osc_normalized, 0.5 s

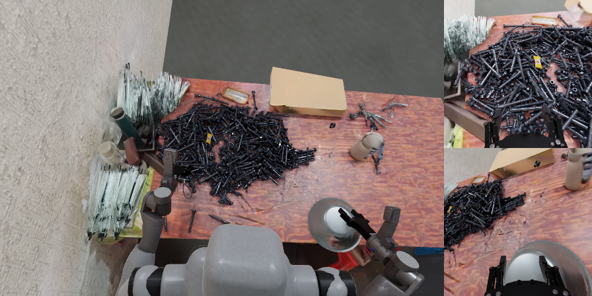R 263 -437 150, 80 27 -54, 4 -92 -40, 56. L 469 226 128, 80 -15 -58, -16 -99 3, 70. Camera -3 33 1217, 45 2 -89, 2 -100 -1

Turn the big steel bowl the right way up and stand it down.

[-0.321, -0.039, 0.032, 0.505, -0.179, -0.222, -0.61, 0.000, 0.000, 0.000, 0.000, 0.000, 0.000, -1.00]
